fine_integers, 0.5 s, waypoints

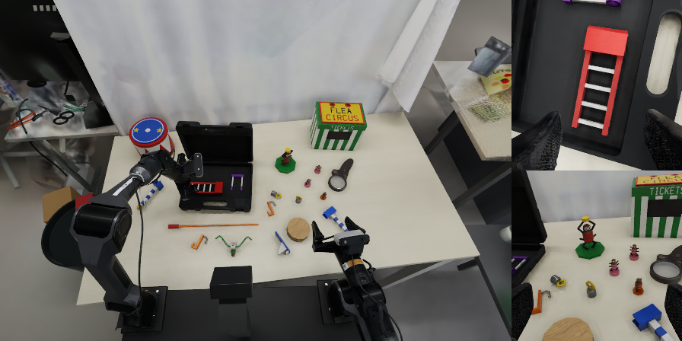R 178 -275 187, 95 15 -27, 12 -99 -10, 99. L 389 168 115, 23 -27 -94, -97 -14 -20, 64. Camera -112 -33 950, 54 -3 -84, -5 -100 0
17830,-27487,18665,-23861,-546,-17945,9940,38902,16764,11523,22684,-20329,5536,6352

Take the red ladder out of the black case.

17832,-27489,18673,-23862,-552,-17951,9940,41450,14318,8306,20448,-22058,1854,6276
